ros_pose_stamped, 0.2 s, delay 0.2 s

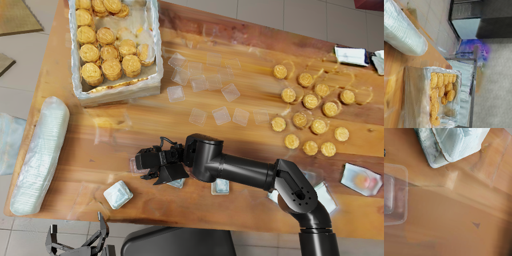R 529 28 22, 11 62 -77, 98 -18 0, 74. L 463 227 232, 96 -15 -25, -15 -99 2, 105. Camera 481 37 948, 12 -25 -96, -37 -91 19
right_pose: {position: {x: 0.5293, y: 0.0278, z: 0.0222}, orientation: {x: -0.722, y: -0.605, z: -0.258, w: 0.215}}
right_gripper: {position: 0.0736}
left_pose: {position: {x: 0.4626, y: 0.2267, z: 0.2317}, orientation: {x: 0.789, y: -0.053, z: 0.610, w: 0.052}}
left_gripper: {position: 0.1046}

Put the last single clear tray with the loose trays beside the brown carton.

right_pose: {position: {x: 0.5298, y: 0.0306, z: 0.0177}, orientation: {x: -0.722, y: -0.605, z: -0.257, w: 0.215}}
right_gripper: {position: 0.0664}
